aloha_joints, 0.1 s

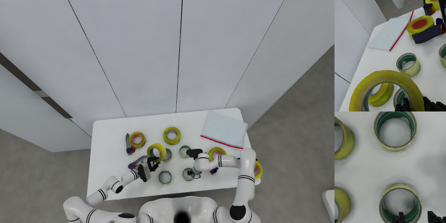R joints 60 84 -151 -100 -109 -70 259, 238 -120 86, -4 5 -100, -1 -100 -5, 38. L joints -16 -65 144 109 -72 -7 55, 326 109 164, 47 -64 -61, -87 -21 -45, 22. Camera 59 47 1397, 45 -2 -90, -8 -100 -2
[-0.282, -1.131, 2.522, 1.899, -1.256, -0.130, 0.957, 0.35, 1.050, 1.472, -2.637, -1.747, -1.897, -1.216, 4.519, 0.62]

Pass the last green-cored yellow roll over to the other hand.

[-0.374, -1.205, 2.294, 1.924, -1.180, -0.521, 0.697, 0.00, 0.979, 1.448, -2.543, -1.673, -1.747, -1.104, 4.249, 1.00]
